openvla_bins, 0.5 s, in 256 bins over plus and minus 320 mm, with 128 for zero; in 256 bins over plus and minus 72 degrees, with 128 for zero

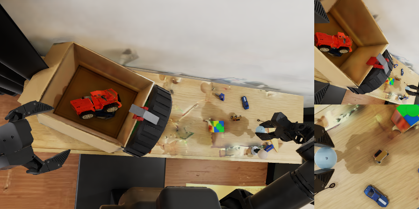R 521 130 1118, -33 9 94, 55 -79 27, 44. L -244 63 577, 36 -16 92, 35 94 3, 108. Camera 1019, 28 -7 -96

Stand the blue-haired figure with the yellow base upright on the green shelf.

125 128 126 130 126 130 0 128 128 128 128 128 128 254
